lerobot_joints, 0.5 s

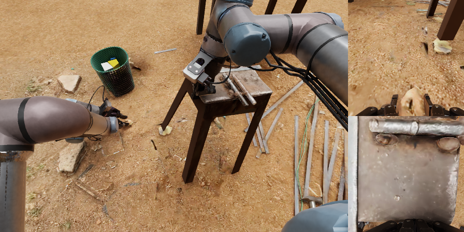R joints 92 -83 93 -97 -78 -105, 518 -56 456, -7 22 -97, -96 -29 0, 1. L joints 95 -23 84 -161 -134 -105, 723 267 33, 20 -68 -71, -96 -27 -1, 42. Camera 78 34 961, 58 -3 -81, -5 -100 0
{"right_j1.pos": 91.6, "right_j2.pos": -82.6, "right_j3.pos": 93.1, "right_j4.pos": -96.8, "right_j5.pos": -77.8, "right_j6.pos": -104.9, "right_grip.pos": 1, "left_j1.pos": 94.5, "left_j2.pos": -23.4, "left_j3.pos": 83.6, "left_j4.pos": -161.4, "left_j5.pos": -134.4, "left_j6.pos": -104.5, "left_grip.pos": 48}

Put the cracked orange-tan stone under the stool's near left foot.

{"right_j1.pos": 91.6, "right_j2.pos": -82.6, "right_j3.pos": 93.1, "right_j4.pos": -96.8, "right_j5.pos": -77.8, "right_j6.pos": -104.9, "right_grip.pos": 0, "left_j1.pos": 89.1, "left_j2.pos": -34.9, "left_j3.pos": 106.4, "left_j4.pos": -188.6, "left_j5.pos": -127.9, "left_j6.pos": -128.3, "left_grip.pos": 2}
